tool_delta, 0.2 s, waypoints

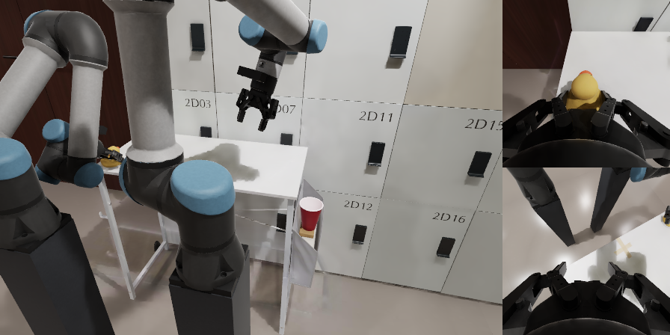R -5 350 911, -32 92 -25, -72 -6 69, 85. L -549 553 1077, 18 70 69, 97 0 -25, 64. Camera 576, 0 48 87, 100 1 0

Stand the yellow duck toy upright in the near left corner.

R500500500500502500501 L502500496499500500465
